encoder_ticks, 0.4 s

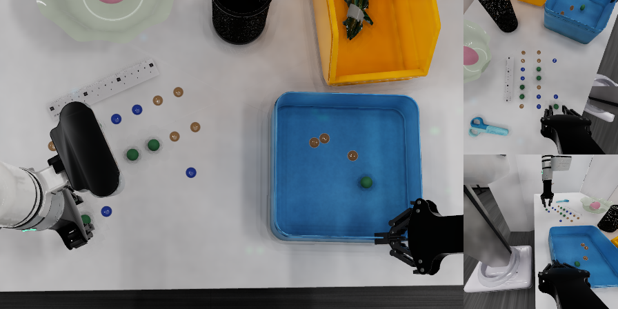R joints 5 109 -66 -68 -119 -102 67, 218 -216 51, 2 67 -74, 100 -3 1, 3. L joints -46 -79 153 103 120 61 -189, 250 171 43, 5 -10 -99, -91 -42 0, 27. Camera 149 2 850, 22 -3 -98, -1 -100 3
2110,3284,1302,1274,697,886,2808,3,1525,1150,3794,3219,3414,2739,-100,27

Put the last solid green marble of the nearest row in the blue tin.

2110,3284,1302,1274,697,886,2808,0,1536,1132,3806,3196,3431,2726,-95,27
